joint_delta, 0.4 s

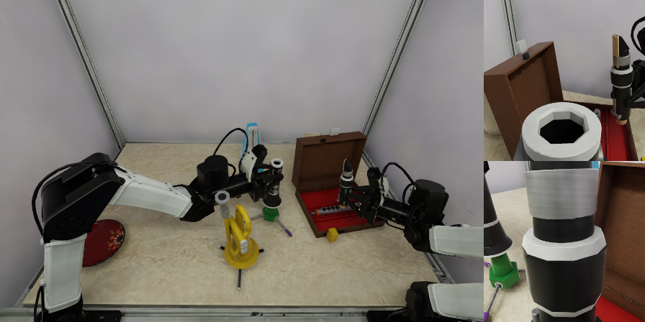R joints -9 69 14 39 -58 -13, 292 -301 150, 63 76 -15, 77 -64 -1, 30. L joints -54 115 67 48 12 1, 312 -87 213, 40 -92 0, -92 -40 -1, 34. Camera -170 7 659, 77 0 -64, 0 -100 0

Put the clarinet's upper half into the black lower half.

R500500500501500500490 L497536490543497500493
